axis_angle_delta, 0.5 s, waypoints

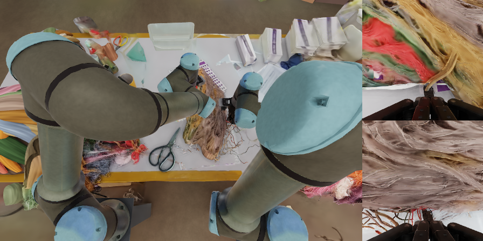R 456 -249 26, 1 0 -100, 100 -7 1, 0. L 555 -26 24, 0 0 -100, -87 -50 0, 0. Camera 78 7 813, 42 0 -91, 0 -100 0

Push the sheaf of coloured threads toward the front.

right position: -0.6 -0.5 0.0; rotation: -0.02 0.00 -1.00 4.2; gripper: 0.0
left position: 1.0 -1.2 -0.2; rotation: 0.01 0.01 -1.00 4.6; gripper: 0.0
